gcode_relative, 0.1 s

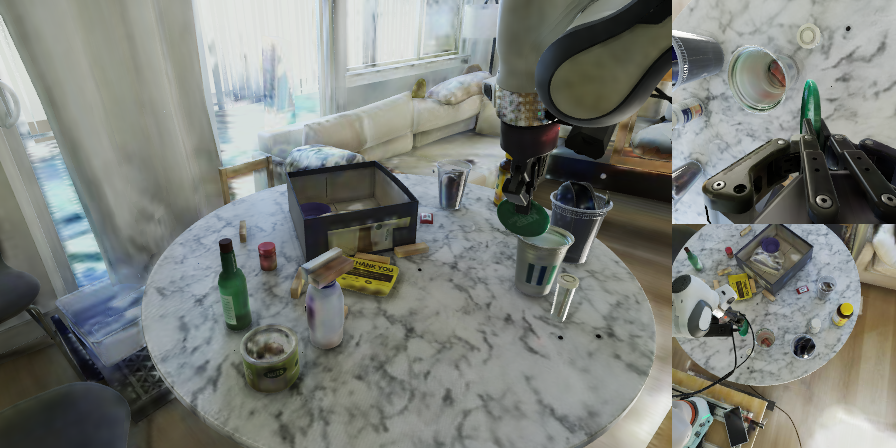R 411 -96 212, 5 -31 -95, -22 92 -31, 8. Camera 121 506 497, 70 -54 -46, -62 -79 -2

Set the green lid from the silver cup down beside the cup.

G91 G1 X0.0 Y11.7 Z-6.2 A-1.5 B-0.4 C-0.1 S0.2
